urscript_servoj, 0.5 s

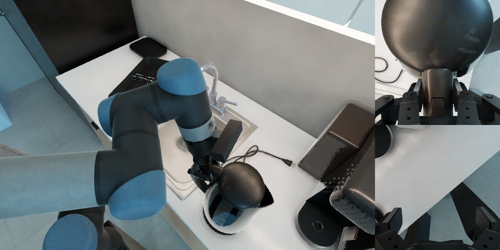R joints -204 -117 113 -87 -91 17, 327 -253 304, -1 -1 -100, -66 -75 1, 85. L joints -213 -113 124 -113 -101 40, 355 118 256, 8 -29 -95, -97 -26 0, 31. Camera 150 -7 746, 43 45 -79, 71 -70 -1
servoj([-3.5576, -2.0393, 1.9785, -1.5108, -1.5821, 0.3004]) # right
rq_move(0) # right
servoj([-3.7242, -1.9768, 2.1570, -1.9787, -1.7691, 0.7048]) # left
rq_move(163) # left

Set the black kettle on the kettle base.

servoj([-3.7358, -1.9409, 2.2397, -2.0915, -1.7608, 0.7023]) # left
rq_move(255) # left
